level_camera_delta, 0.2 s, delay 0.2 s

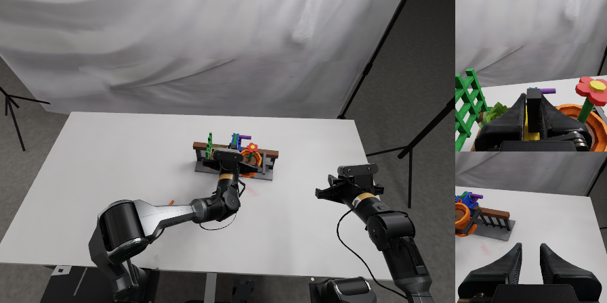R 295 610 335, -6 58 81, 100 0 8, 22. L 16 662 469, 11 22 97, 99 4 -12, 14. Camera 910, 0 82 57, 100 0 0

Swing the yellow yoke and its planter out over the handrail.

R500500500 L501480512500500499486
